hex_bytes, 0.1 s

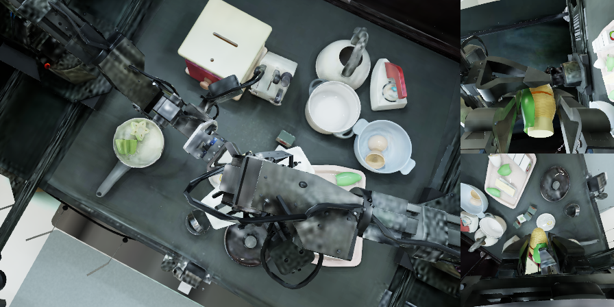R 43 491 6, 11 99 -1, -88 9 -47, 37. L 33 491 16, 80 0 -60, 11 98 15, 39. Camera 717, 0 99 12, 100 0 0

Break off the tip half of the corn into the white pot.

800800800800800800FFF7FF805800800800800FFF
